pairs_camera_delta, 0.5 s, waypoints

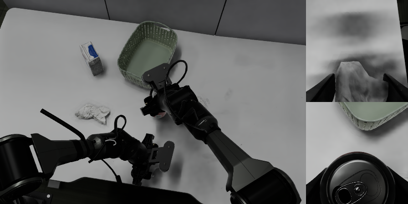R 18 -12 873, -23 -8 97, 88 -44 18, 56. L -1 189 905, 34 40 85, -26 91 -32, 52. Camera 943, 0 -36 -93

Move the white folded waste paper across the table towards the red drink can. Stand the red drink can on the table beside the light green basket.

R: position x=+1 y=+5 z=+14 rotation rx=-0.7 ry=+0.4 rz=+0.4 grip=-3 | L: position x=-6 y=+10 z=+12 rotation rx=-1.2 ry=-1.2 rz=+0.0 grip=-2
